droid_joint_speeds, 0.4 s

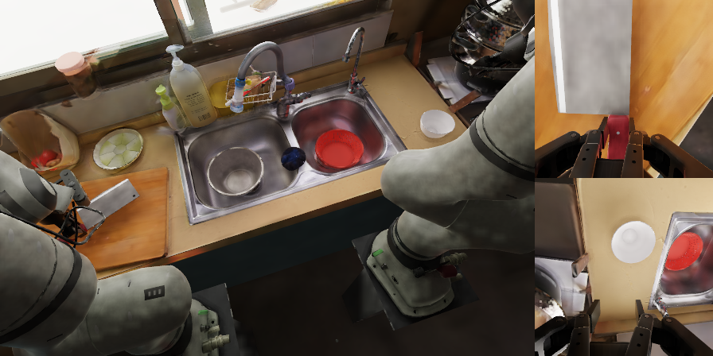R joints -47 -3 -8 -138 39 135 95, 357 -669 214, 43 17 -89, -5 98 17, 49. L joints -1 5 35 -154 2 158 96, 342 543 71, -3 5 -100, -92 -40 1, 28. Camera -127 33 831, 51 -7 -86, -29 -95 -9

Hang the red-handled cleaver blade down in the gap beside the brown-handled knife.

[0.03, -0.18, 0.02, -0.03, -0.14, -0.33, 0.20, 0.45, -0.14, -0.16, 0.01, -0.05, 0.37, -0.16, -0.80, 1.00]
